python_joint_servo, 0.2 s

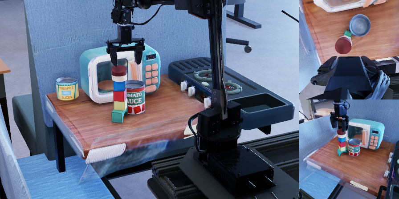R joints 16 8 1 0 80 25, 322 95 182, -1 0 -100, -15 -99 0, 55. Camera -889 554 638, 84 -36 -40, -40 -92 0
arm.servo_j([0.286, 0.139, 0.021, -0.003, 1.391, 0.431])
arm.gripper.move(0.055)

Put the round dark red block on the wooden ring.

arm.servo_j([0.287, 0.083, 0.057, -0.004, 1.391, 0.432])
arm.gripper.move(0.056)
